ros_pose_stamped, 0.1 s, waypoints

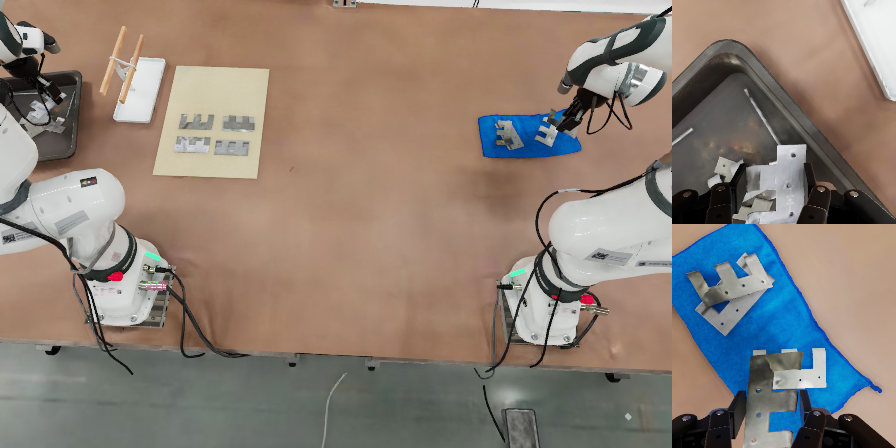R 454 -634 91, 5 5 -100, 88 -47 2, 51. L 463 831 88, 1 2 -100, -48 -87 -2, 51. Camera -285 1 1067, 37 0 -93, 4 -100 2
right_pose: {position: {x: 0.4538, y: -0.6344, z: 0.0908}, orientation: {x: -0.856, y: -0.515, z: -0.034, w: 0.010}}
right_gripper: {position: 0.0511}
left_pose: {position: {x: 0.4627, y: 0.8306, z: 0.0883}, orientation: {x: -0.968, y: 0.250, z: -0.002, w: 0.009}}
left_gripper: {position: 0.0513}

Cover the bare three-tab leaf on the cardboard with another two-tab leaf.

right_pose: {position: {x: 0.4530, y: -0.6096, z: 0.1155}, orientation: {x: -0.854, y: -0.516, z: -0.055, w: 0.048}}
right_gripper: {position: 0.0318}
left_pose: {position: {x: 0.4619, y: 0.8073, z: 0.1271}, orientation: {x: -0.957, y: 0.291, z: -0.002, w: 0.006}}
left_gripper: {position: 0.0318}
